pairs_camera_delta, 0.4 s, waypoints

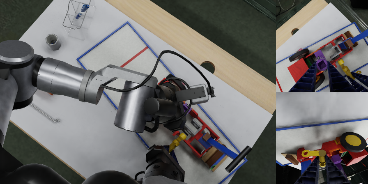R 88 164 1101, 14 -23 96, -66 -75 -8, 16. L 123 47 1062, 49 10 86, 21 95 -23, 26. Camera 1197, 0 -24 -97

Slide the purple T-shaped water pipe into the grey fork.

R: position x=+0 y=+0 z=+0 grip=-16 | L: position x=+0 y=+0 z=+0 rotation rx=-0.1 ry=+0.0 rz=+0.0 grip=+15
